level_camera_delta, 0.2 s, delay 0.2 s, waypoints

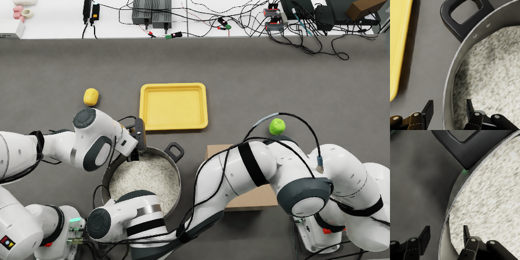R -169 949 23, 13 99 1, -16 1 99, 52. L -211 936 312, 25 97 5, 15 1 -99, 52. Camera 1052, 2 92 40, 100 -2 0

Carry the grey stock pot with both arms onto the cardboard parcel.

R503499500500501501499 L502509502499500501501
